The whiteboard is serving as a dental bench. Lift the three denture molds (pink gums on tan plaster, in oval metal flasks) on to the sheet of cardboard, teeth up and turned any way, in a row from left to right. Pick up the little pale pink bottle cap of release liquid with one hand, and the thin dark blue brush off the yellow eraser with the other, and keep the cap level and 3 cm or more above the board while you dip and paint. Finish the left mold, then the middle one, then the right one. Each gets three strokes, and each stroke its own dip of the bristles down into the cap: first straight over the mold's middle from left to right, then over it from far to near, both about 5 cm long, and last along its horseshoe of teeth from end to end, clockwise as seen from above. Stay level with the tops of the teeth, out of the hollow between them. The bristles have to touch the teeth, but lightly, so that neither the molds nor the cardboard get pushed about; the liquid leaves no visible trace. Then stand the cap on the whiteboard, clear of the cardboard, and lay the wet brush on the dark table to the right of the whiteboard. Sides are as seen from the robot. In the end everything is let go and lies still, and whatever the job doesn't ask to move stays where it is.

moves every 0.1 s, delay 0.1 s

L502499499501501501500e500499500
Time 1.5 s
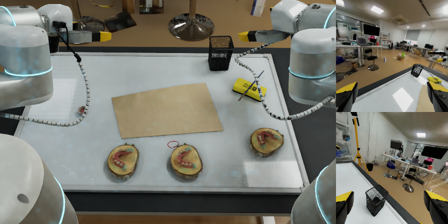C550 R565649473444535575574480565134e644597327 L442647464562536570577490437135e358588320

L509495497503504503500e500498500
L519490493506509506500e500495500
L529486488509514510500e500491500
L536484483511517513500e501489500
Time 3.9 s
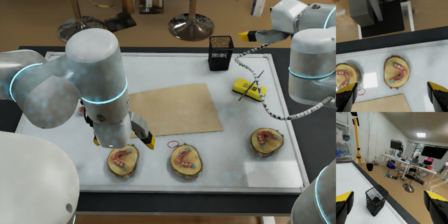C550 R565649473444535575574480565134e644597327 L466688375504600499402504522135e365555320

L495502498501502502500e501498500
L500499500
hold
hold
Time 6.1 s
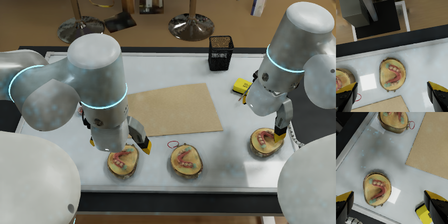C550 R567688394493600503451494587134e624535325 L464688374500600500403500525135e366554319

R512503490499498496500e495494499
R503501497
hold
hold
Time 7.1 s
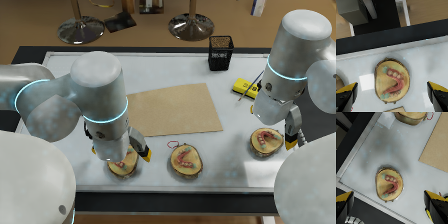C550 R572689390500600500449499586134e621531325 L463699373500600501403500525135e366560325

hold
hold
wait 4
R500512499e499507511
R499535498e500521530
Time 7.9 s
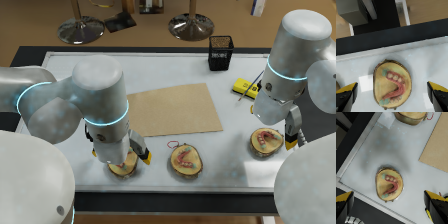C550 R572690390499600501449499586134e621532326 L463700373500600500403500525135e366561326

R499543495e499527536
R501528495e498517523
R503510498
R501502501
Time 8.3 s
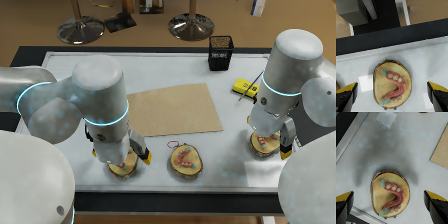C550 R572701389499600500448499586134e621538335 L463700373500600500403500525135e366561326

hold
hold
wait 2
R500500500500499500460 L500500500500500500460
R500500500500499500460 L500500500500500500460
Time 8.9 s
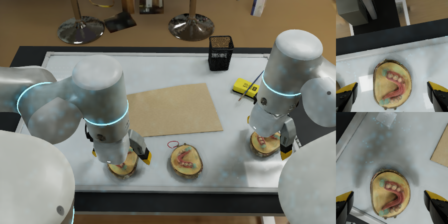C550 R572701389500600500448499586127e621539335 L463700373500600500403500525128e366561326

R500500500500500500460 L500500500500500500460
R500499500500500500460 L500500500500500500460
R500500500500500500460 L500500500500500500460
R500500500500500500460 L500500500500500500460
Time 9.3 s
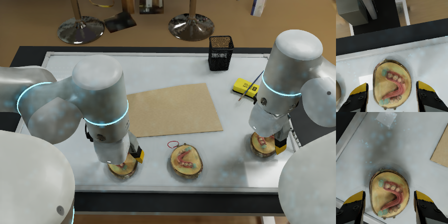C550 R572701389500600500448499585090e621539335 L463700373500600500403500525091e366561326

R500500500500500500460 L500500500500500500460
R500492500 L500494500
R500485500 L500489500
R499472502 L500479501
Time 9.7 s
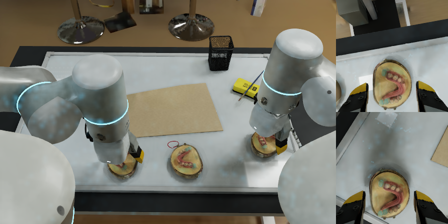C550 R572700388500600500448500585090e621537333 L463700373500600500403500525091e366560325

R498464502 L501471501
R497467503 L501475502
R496475503 L501481502
R497487502 L500490501
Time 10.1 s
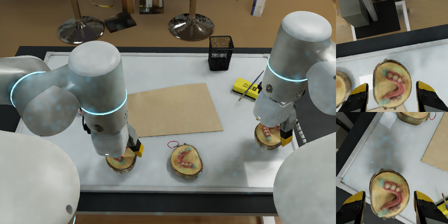C550 R573689388500600500448500586090e620531325 L463692373500600500403500525091e366555321

R498494502 L500495501
R499498501 L500498500
R499498501
hold
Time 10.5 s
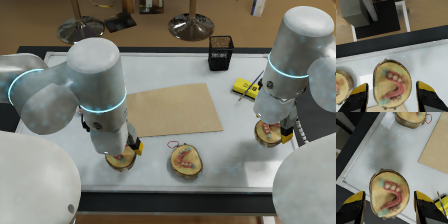C550 R572686389500600500448500585090e620529323 L463690373500600500403500525091e366554320

hold
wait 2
L499502511500498501490e501504508
L497509539500492501490e504516523
L499514574501486500490e508530542
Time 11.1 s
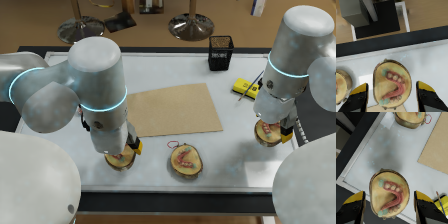C550 R572686389500600500448499585090e620529323 L462690375499600499403500523091e366555322

L503516599501482500490e514540555
L509513604501481500490e521541558
L516508592502483499490e523536552
L515503563502489499490e519523536
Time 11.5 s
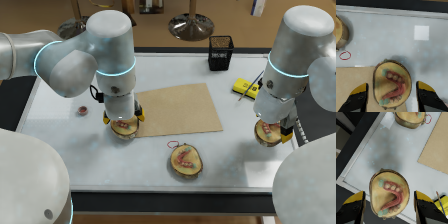C550 R572686389500600500448499585090e620529323 L463696408500600499400500497091e371568338

L509501529501496500490e511510518
L504501509
L502501502
L501500502
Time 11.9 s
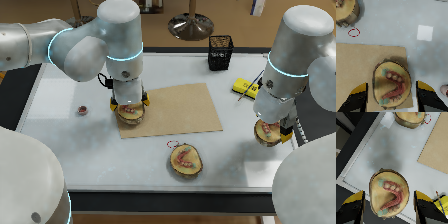C550 R572686389500600500448499585090e620530323 L466696419500600500400500491091e375572346

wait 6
R493506507499494499490e501508511
R472518527497480499490e505528535
R440529555497465500490e505555562
R407528579500457502490e496573579
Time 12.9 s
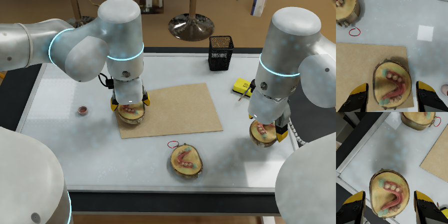C550 R566691394502600496432504573090e621537331 L467696420500600500400500491091e375573346

R386517586503457503490e482576580
R386502577505464504490e472566568
R415493553504478504490e475543544
R459494527502492502490e485519521
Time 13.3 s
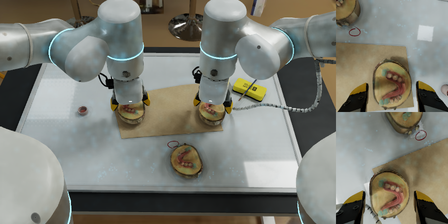C550 R529698421501600498404501527090e618561356 L467696420500600501400500491091e375573346

R490498510
R500501503
hold
hold
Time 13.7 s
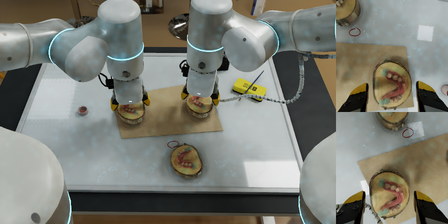C550 R523697425500600499403500523090e614565360 L467696420500600501400500491091e375573346

hold
R500502500 L500501501
R500503500 L500502502
R500504500 L500504501
R499504500 L499505500
R500505500 L499506500500501500490
R500505500 L499506500
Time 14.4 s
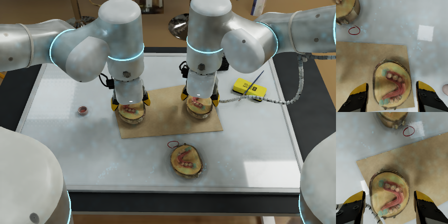C550 R523698425500600500403500523090e614566361 L467697420500600501400500491091e375573346

R500503500 L499504500
R500502500 L499504499
R499503500 L500505500
R499502500 L500504499
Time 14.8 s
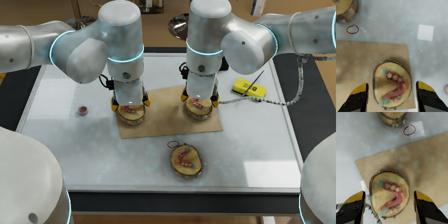C550 R523699425500600500403500523090e614566361 L467698421500600501400500491091e375574347

L500502499
hold
hold
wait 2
R500500500500501500531 L499501499500501500514
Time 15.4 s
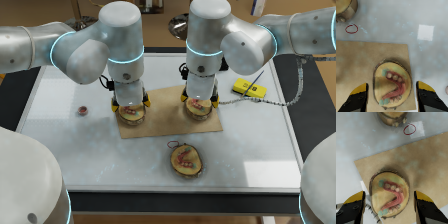C550 R523700425500600499403500523090e614567361 L467699421500600501400500492091e375574347

R500500500500501500531 L500501500500501500511
R500500500500500500525 L499501500500500500509
R500501499500500500506 L499501499
hold
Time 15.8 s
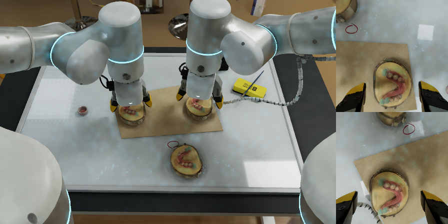C550 R523699425500600500403500524119e614567361 L467699421500600501400500492100e375574347

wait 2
R501496499 L499493500
R501490499 L500486500
R500479501 L500472501
R499472502 L501462501
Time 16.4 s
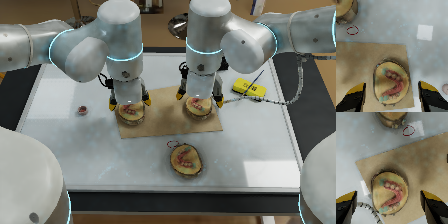C550 R523697425500600499403501524119e614566361 L466696420500600500400500492100e375573346

R498475502 L502466503
R498481502 L502475503
R499490500 L500488500
R499495501 L500495500
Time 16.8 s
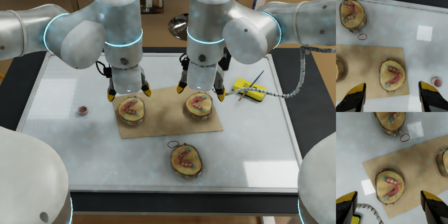C550 R523690425500600500403500524119e616563358 L467686421500600501400500492100e374568343

hold
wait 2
L494501501497497500500e500501500
L477506505492489498500e497506498
L456511511486479496500e492514494
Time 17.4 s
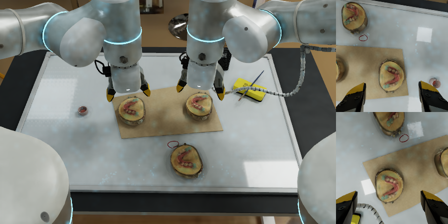C550 R523689425500600500403500524119e616562358 L466685420501600497401501489100e373569342

L437516512479471494500e489520490
L429517511476466491500e487524488
L427514509476465488500e487526487
L431511505477467487500e487527486
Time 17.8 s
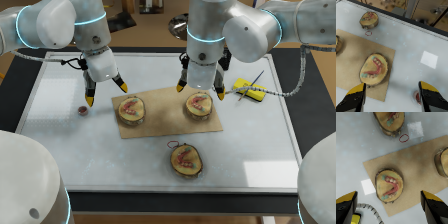C550 R523689425500600500403500524119e616562358 L447689421519593470412503453100e370576340

L440507504480471487500e490525488
L453505504485477488500e493520491
L468504504491486493500e496512494
L483504502497494498500e498506497
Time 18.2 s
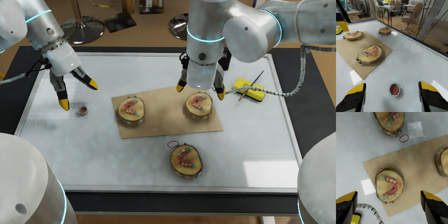C550 R523689425500600500403500524119e616562358 L428691422548578459434501425100e366585335

L496501502
hold
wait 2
R497502488500497500500e502501498
R488505458499490499500e507501495
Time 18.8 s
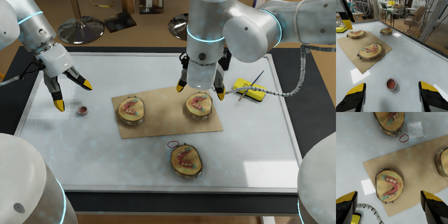C550 R523689425500600500403500523119e616562357 L426691422550577459436500423100e365586335

R477507419498481499500e512503490
R469504390498474500500e515503487
R470499382499473501500e517503485
R477496394500477502500e515503486
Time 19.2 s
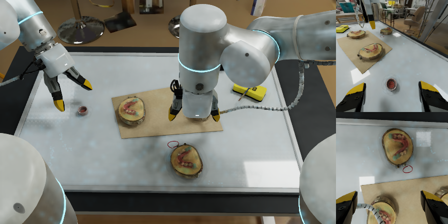C550 R515691396502600500400502497119e620563354 L426691422550577459436500423100e365586335

R485494427500485502500e510503490
R493497464499493501500e505501495
R498499490
hold
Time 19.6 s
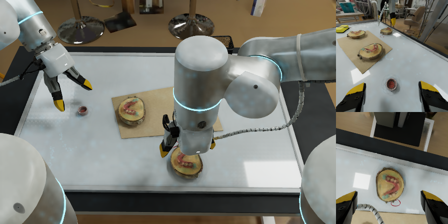C550 R510690372501600500402501479119e624564351 L426691422550577459436500423100e365586335

hold
hold
R499511500e498505505
R500533499e491513515
R503541497e487514518
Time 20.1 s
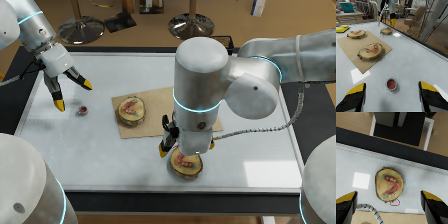C550 R509692372499600501402499479119e623565352 L426691422550577459436500423100e365586335

R506528495e491508511
R504511497
R500502500
hold
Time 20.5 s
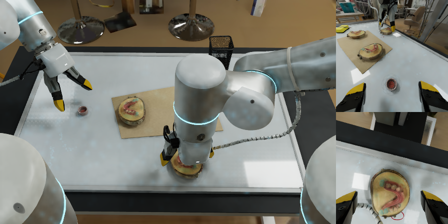C550 R510701371500600500402500479119e620568356 L426691422550577459436500423100e365586335

hold
R500501500500499501460
R500501500500499500460
R502501500500500500460
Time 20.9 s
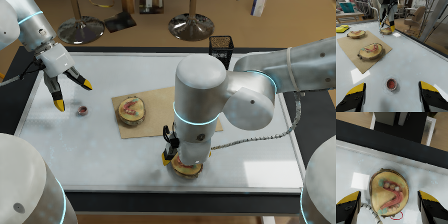C550 R510701371500600500402500478098e620568356 L426691422550577459436500423100e365586335

R500500500500500500460
R500500500500500500460
R500500500500500500460
R500495500
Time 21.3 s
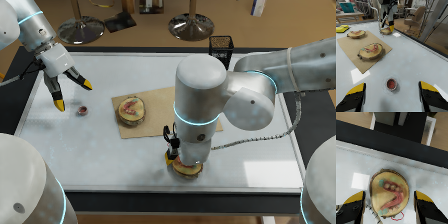C550 R510701371500600500402500478090e621568356 L426691422550577459436500423100e365586335

R500490500
R499479501
R497470501
R495473502
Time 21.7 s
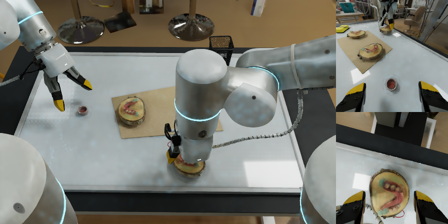C550 R511697371501600499402501479090e622567354 L426691422550577459436500423100e365586335

R495480502
R496489500
R497494500
R498497500
